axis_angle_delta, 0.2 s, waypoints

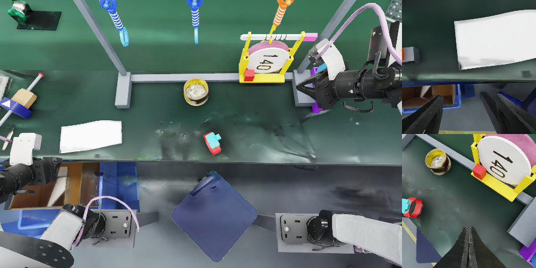R 343 -236 204, 38 53 -76, 65 -74 -19, 0. L 168 453 74, 50 0 -87, 2 -100 1, 57. Camera 55 3 715, 30 2 -95, 2 -100 -2

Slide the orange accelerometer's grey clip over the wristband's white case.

right position: 0.0 0.0 0.0
left position: 1.1 7.6 1.2; rotation: 0.22 -0.94 0.26 12.6; gripper: 5.8
